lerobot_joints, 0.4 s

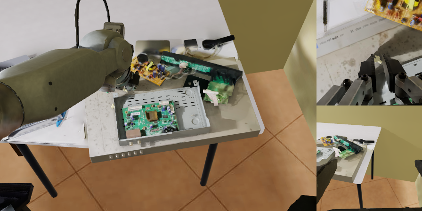R joints -100 63 72 133 40 -31 -26, 420 -332 227, 93 26 -27, 27 -96 0, 100. L joints -41 -73 103 -66 -143 33 -22, 690 101 52, 35 -9 -93, -25 -97 0, 11. Camera 106 86 887, 53 -6 -85, -12 -99 0
{"right_j1.pos": -100.1, "right_j2.pos": 62.6, "right_j3.pos": 72.5, "right_j4.pos": 132.7, "right_j5.pos": 39.9, "right_j6.pos": -30.5, "right_j7.pos": -26.4, "right_grip.pos": 100, "left_j1.pos": -40.7, "left_j2.pos": -73.1, "left_j3.pos": 102.7, "left_j4.pos": -66.4, "left_j5.pos": -143.4, "left_j6.pos": 33.4, "left_j7.pos": -22.3, "left_grip.pos": 11}

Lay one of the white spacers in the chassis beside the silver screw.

{"right_j1.pos": -100.1, "right_j2.pos": 62.6, "right_j3.pos": 72.5, "right_j4.pos": 132.7, "right_j5.pos": 39.9, "right_j6.pos": -30.5, "right_j7.pos": -26.4, "right_grip.pos": 100, "left_j1.pos": -46.3, "left_j2.pos": -71.2, "left_j3.pos": 101.9, "left_j4.pos": -72.1, "left_j5.pos": -138.8, "left_j6.pos": 37.9, "left_j7.pos": -18.1, "left_grip.pos": 0}
